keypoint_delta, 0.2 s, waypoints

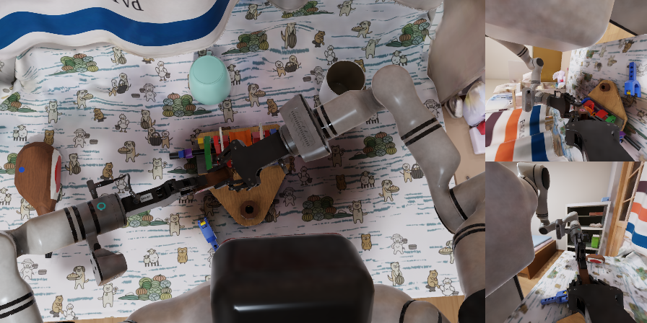R -41 771 131, -85 38 -37, -40 0 92, 24. L -80 762 116, 86 38 36, -34 93 -16, 22. Camera 964, 0 98 20, 100 0 0

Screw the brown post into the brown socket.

R500500500506500486494500514 L500501500507480503492520497
